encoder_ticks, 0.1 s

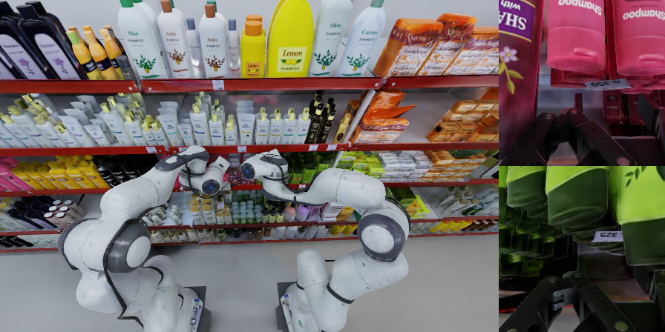R joints 97 -33 -64 -130 -97 107 106, 607 -198 529, 73 -47 -49, 55 83 2, 53. L joints -71 -12 56 -133 106 157 -111, 615 129 467, 85 5 -52, -6 100 -1, 60. Camera -129 -18 1276, 66 -4 -75, -4 -100 1
3152,1673,1319,565,949,3264,3249,53,1242,1915,2682,535,3257,3837,789,60

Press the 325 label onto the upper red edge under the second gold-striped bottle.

3094,1616,1339,525,902,3294,3216,49,1243,1921,2686,540,3260,3847,781,60
